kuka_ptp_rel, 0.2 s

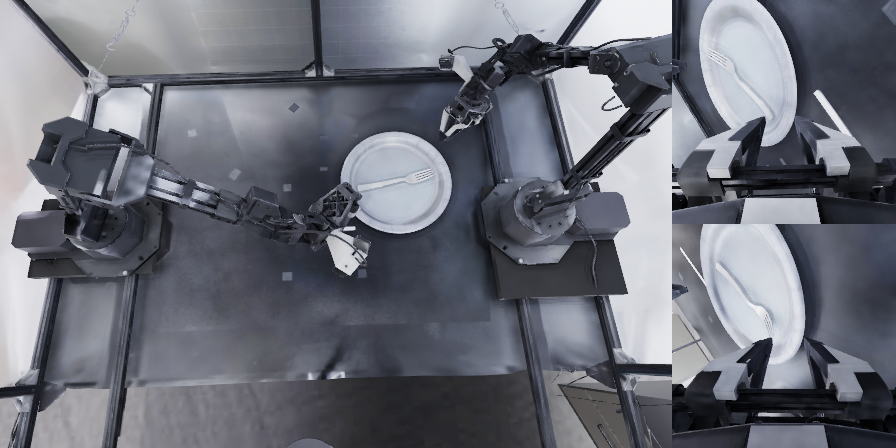R joints -77 6 41 39 68 -49, 202 -293 64, -41 49 -77, 49 -59 -64, 34. L joints -10 25 11 54 36 -1, 18 -63 69, 41 -51 -75, -52 55 -65, 32. Camera -272 -24 870, 31 -1 -95, -3 -100 0

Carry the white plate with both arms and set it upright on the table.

R: GRIP(33.7)
L: PTP_REL {A1 -0.02, A2 0.70, A3 0.16, A4 1.97, A5 -0.50, A6 -0.66}
L: GRIP(33.3)
